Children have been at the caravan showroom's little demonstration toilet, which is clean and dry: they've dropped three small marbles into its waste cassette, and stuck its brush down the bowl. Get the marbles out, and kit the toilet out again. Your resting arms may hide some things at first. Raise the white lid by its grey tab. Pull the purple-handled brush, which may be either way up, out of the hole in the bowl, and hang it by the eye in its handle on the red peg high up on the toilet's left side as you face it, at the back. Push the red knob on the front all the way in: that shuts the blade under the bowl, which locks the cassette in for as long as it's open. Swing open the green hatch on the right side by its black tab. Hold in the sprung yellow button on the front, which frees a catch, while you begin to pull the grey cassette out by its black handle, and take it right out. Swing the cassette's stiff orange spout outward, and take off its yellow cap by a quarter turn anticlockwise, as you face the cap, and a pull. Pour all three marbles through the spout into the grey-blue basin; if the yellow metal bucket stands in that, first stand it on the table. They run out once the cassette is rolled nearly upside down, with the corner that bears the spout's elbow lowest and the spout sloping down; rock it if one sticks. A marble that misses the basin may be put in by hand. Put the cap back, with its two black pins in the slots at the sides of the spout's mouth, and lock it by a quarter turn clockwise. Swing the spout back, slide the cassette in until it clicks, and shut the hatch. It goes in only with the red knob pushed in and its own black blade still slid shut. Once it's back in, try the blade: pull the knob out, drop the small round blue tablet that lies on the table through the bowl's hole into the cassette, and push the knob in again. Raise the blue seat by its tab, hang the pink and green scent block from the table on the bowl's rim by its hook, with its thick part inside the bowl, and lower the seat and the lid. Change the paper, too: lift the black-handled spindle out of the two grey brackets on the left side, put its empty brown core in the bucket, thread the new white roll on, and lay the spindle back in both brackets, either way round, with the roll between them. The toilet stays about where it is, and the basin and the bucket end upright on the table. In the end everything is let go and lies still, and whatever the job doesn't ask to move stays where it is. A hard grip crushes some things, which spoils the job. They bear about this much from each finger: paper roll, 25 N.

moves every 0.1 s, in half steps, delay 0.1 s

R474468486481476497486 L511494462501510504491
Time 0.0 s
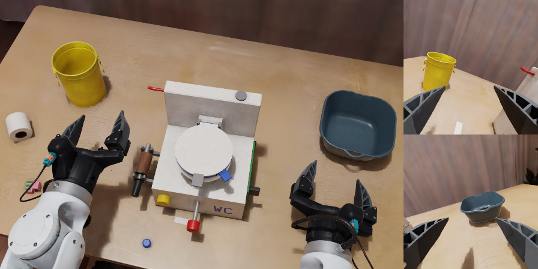C558 R563680341529515595591527468087e523655205 L453670365518512598592464487088e430653223

R446436473459450494485 L520488427501522510491
R429404465452434483472 L534486392502534514480
R418402463451426477479 L544482375503540518484
R410408469453422471471 L559486375504548522473
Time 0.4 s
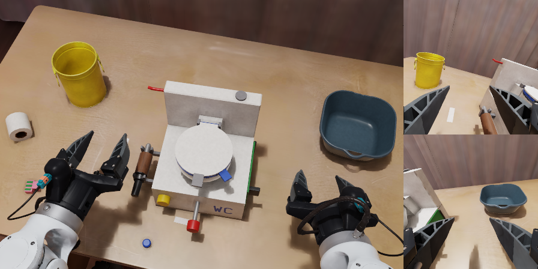C558 R550671335494546589599517498061e540652203 L459667349535512593591471470070e422648213

R407416476456422466481 L571486381505554521480
R409442476459422459487e781270647 L591488402510560524468
R408458464453420454500e717226680 L610490420515566525477
R467480467464448458500e639276630 L609490458515562519486
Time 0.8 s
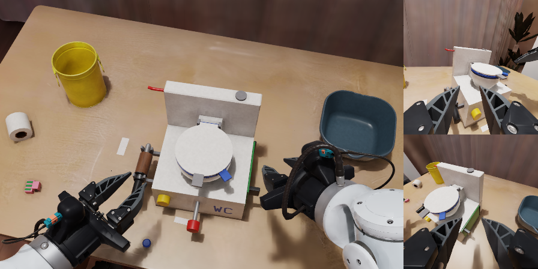C558 R527655332463565566590507543035e580634219 L475664327567515573574488434032e406640207

R516498473476476469500e580336570 L599494491514552515500
R540500486486494479500e542398526 L555498506511528510500
R525496502498502490500 L516498506505508503500
hold
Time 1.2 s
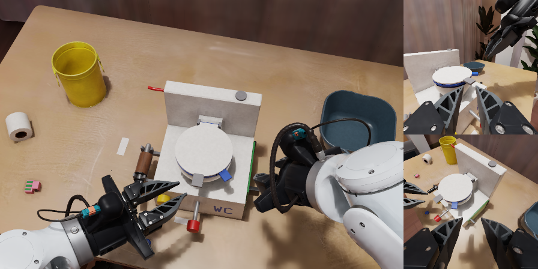C558 R526654328465579551582500557034e595609233 L491663324584517552553500415023e400644221

hold
hold
hold
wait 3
L515504509500500500488
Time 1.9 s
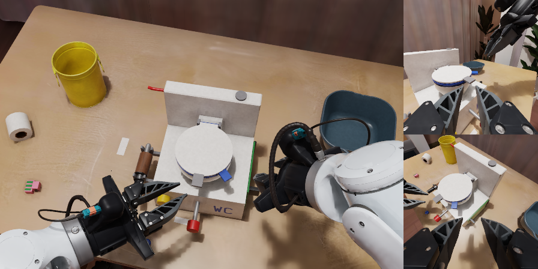C558 R526654328465579551583500556034e595609234 L491663324584517551552500415023e400645221

L530508519500498500488
L537508524500498498482
L539508523500498498488
L522490515
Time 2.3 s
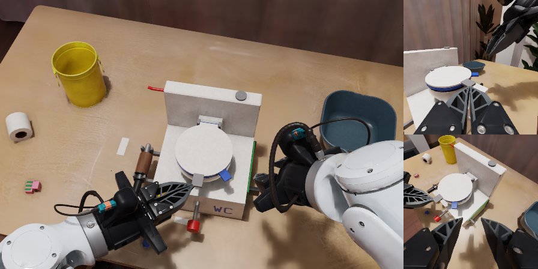C558 R526654328465579551583500556034e595609234 L496665327584517552552500415002e402647224

L508470506
L502446510498500500500
L502428516
L505404536500500502500
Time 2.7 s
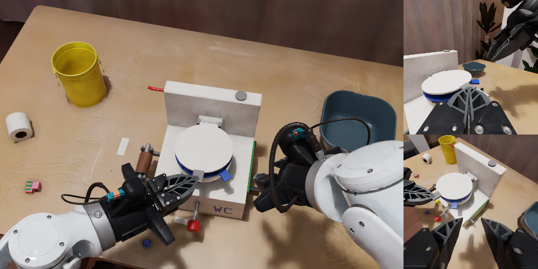C558 R526654328465579551583500556034e595609234 L499659329583519552553498415000e405649229

L509396551501500504500
L513396575503500503500
L515410589503500503500
L517434605501498504500
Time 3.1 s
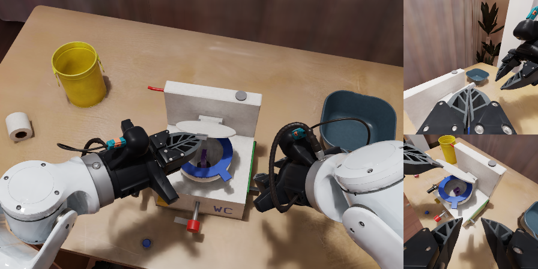C558 R526654328465579551583500556034e595609234 L500644338583523551553498415000e407653241

L519454613
L517476589500500500500
L512490565499500502500
L485496508498502500514
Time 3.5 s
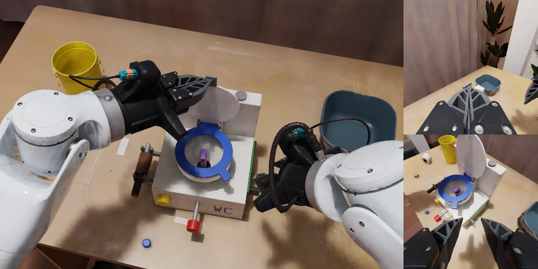C558 R526654328465579551583500556034e595609234 L504635359582526551553500415000e413652263

L458490463500504498506
L415500443501522498516
L386506442503542497513
L364516454502544500528
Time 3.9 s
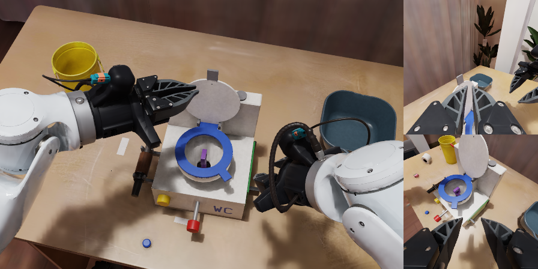C558 R526654328465579551583500556034e595609234 L494633351589523539540500408014e404649262

L366518454500544498520
L387516463500536498512
L409512474500526498500
L453506487500514498500
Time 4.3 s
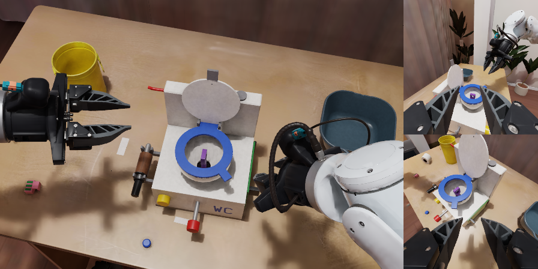C558 R526654328465579551583500556034e595609234 L470636341597521510510500401039e387640261

L484504502e484484502
Le488490501
hold
hold
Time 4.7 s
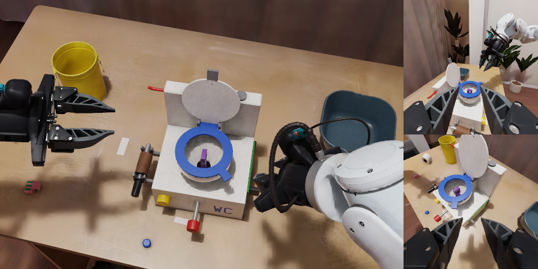C558 R526654328465579551583500556034e595609233 L466636341598520506506500400039e384637261

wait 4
R496516485505498505494 L516506500498496517500
R492534469510496508494 L533512500496492534500
R479564443513492511485 L564522492493482560493
R464580433516490514488 L587534492488468582493
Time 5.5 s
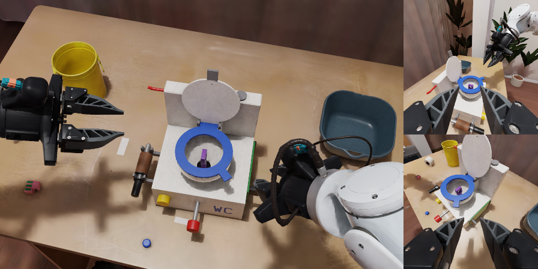C558 R525657326461573556582499558027e597608228 L470640342591539512514497401038e382634264

R449586429514490515484 L587538486484452574489
R463554454506494509490 L563516488492466541493e456362604
R458552457506494509495 L550556487480442559500e493326650
R436552467516492514493 L550582485471412563494e563384664
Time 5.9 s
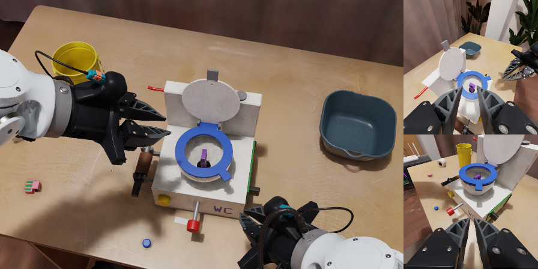C558 R517670317452563561578499562007e597608220 L487641341574563524533497406027e381624279

R413572452511490518494 L549606481462382568494e632426677
R428554467509494512500 L538634472453354568500e679454675
R442542476506496509500 L533658450443334568500e720426691
R470520487503498505500 L513670431439336569500e721380695
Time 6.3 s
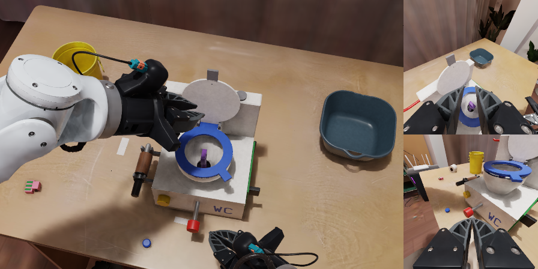C558 R503680311444551565575499566000e594616220 L499639348568561541558489419022e387620290

R490510492 L492678413436342572500e722340691
L461674405437368576500e693340665
L429654409448398577500e654352628
L409604436470434570500e603384579
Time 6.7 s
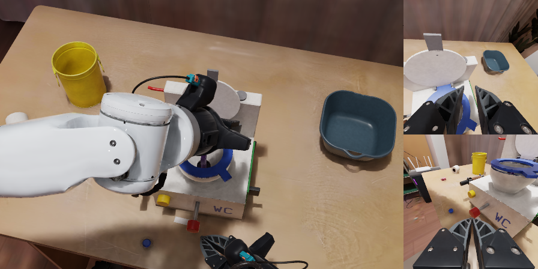C558 R500682310442550565575500567000e592618220 L510653343539577551590479462022e405615306

L439536479494474541500e548436533
L486500503502496510500
hold
hold
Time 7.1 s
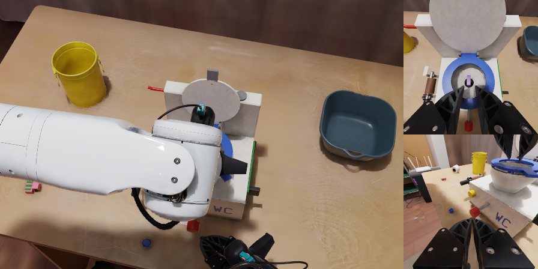C558 R500682310442550565575500567000e592618220 L500662338509587549598500482022e416602315

hold
L501504504
L501508506
L502516510e503476505
L503524514e506468509
L499522521
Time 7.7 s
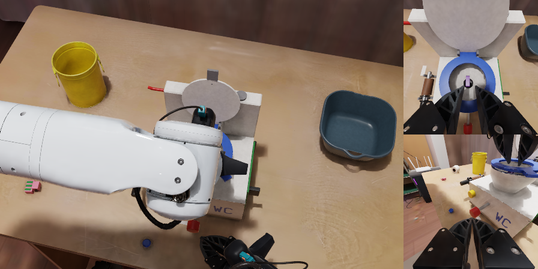C558 R500682310442550565575500567000e592618220 L501664339509587549598499482022e417601315

L500524516
L501518512
L502516508e508474506
L501508504500500500478e508470506
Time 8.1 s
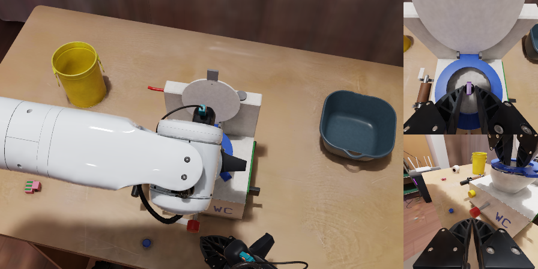C558 R500682310442550565575500567000e592618220 L501668342509587549598500483022e418599316

L499498504502500501479
L500498500500500500492
L502500500500500500493
L500500500500500500494
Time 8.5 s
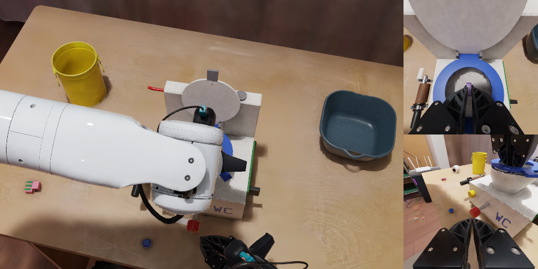C558 R500682310442550565575500567000e592618220 L501669342509587549598500483008e419595316

L500500500500500500494
L500492500
L500482500
L502460500
L502442501e497446505
L501424504e495432503
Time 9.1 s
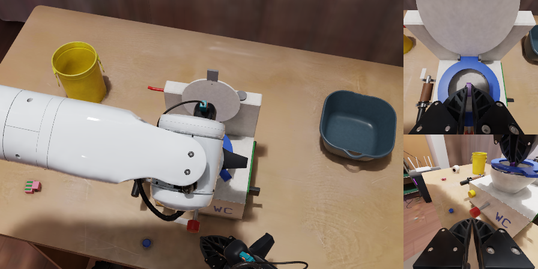C558 R500682310442550565575500567000e592618220 L501666342508587549599501483008e419594317

L500414506
L501412504
L503410503
L493402506e485428489
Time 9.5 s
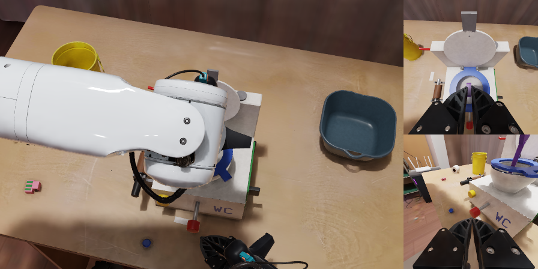C558 R500682310442550565575500567000e592618220 L500650342508587549599501483008e418583317

L484394510e475418484
L449414536
L420444551
L406484561
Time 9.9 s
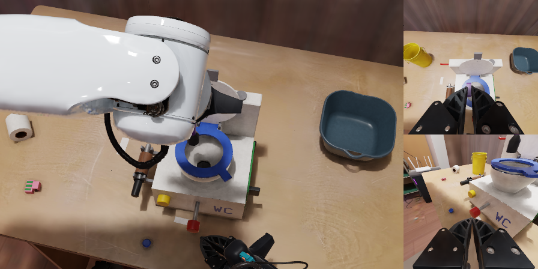C558 R500682310442550565575500567000e592618220 L494631346508587549598501482008e410570313

L409506565e418502463
L414538567e434512467
L419554570
L443580560
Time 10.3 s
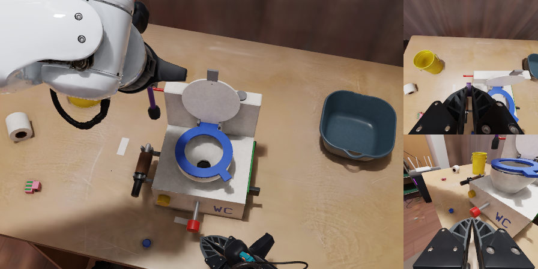C558 R500682310442550565575500567000e592618220 L477633360509586550598500482008e396572307

L462596553
L483582531
L494562516
L503530505
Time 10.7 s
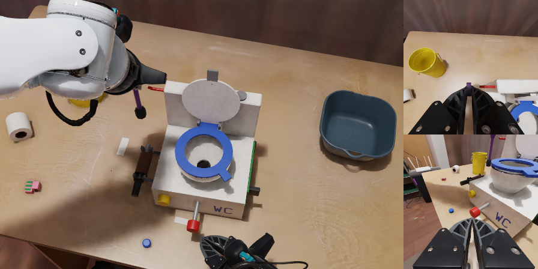C558 R500682310442550565575500567000e592618220 L470649369509586550599500483008e393578307

L500512500
hold
hold
L504500501
L511500501
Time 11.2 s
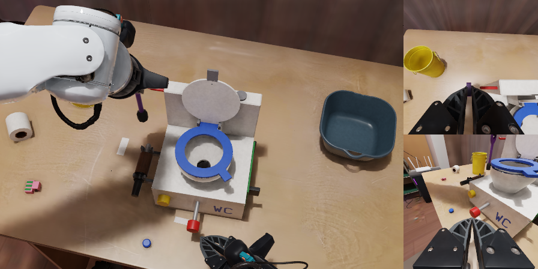C558 R500682310442550565575500567000e592618220 L470652370508587549599500483008e394579308

L515502500
L514502498
L512502499
L514500498
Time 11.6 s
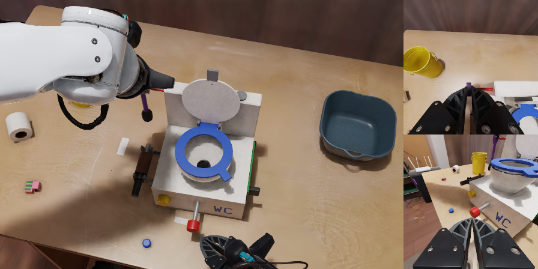C558 R500682310442550565575500567000e592618220 L473652370509586550598500483008e396579309

L514500497
L514502497
L512502497
L514502497
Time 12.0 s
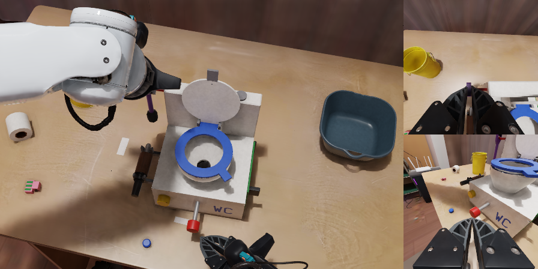C558 R500682310442550565575500567000e592618220 L475652369509586550598500483008e398579310

L514502498
L514502498
L514502497
L508502498
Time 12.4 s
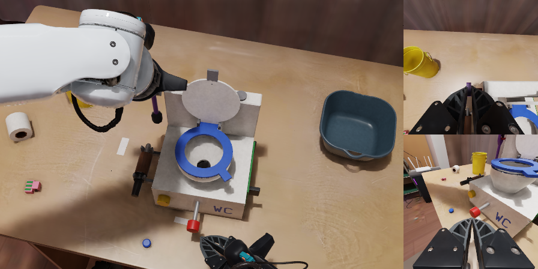C558 R500682310442550565575500567000e592618220 L477652369508586549598500483008e400579311

hold
hold
hold
R493504506 L500500500500500500514
R485510514 L500500500500500500509
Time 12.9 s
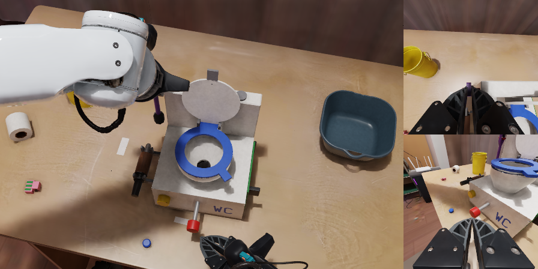C558 R500682310442550565575500567000e592619220 L478652369509586550598500483009e401580311

R478514528 L500500500500500500505
R475516539500502500500
R488508542 L498482490
R500502541 L497466480
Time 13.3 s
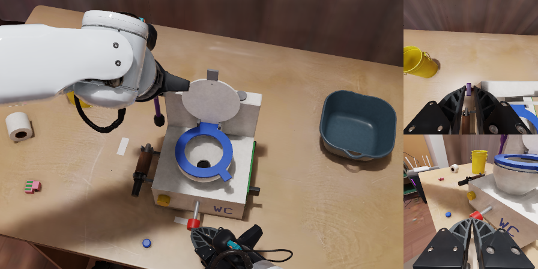C558 R496685314443550565575500566000e589624224 L478652369509586550598500483016e401580311

R510498539 L481476451509538496500
R509496535 L465500428518572491500
R506496525 L451538397520580489494
R504496517 L459558380523582484494
